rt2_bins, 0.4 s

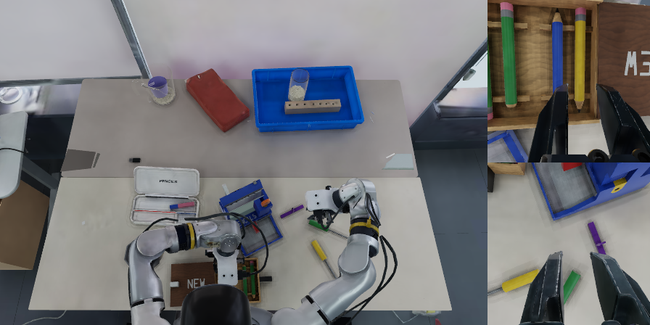R 286 -241 138, -4 57 -82, 100 7 0, 20. L 157 9 56, -41 15 -90, 1 99 16, 21. Camera 36 -45 1039, 42 -3 -91, -7 -100 0

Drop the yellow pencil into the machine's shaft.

0 128 128 128 128 128 128 192 126 129 124 128 126 128 211
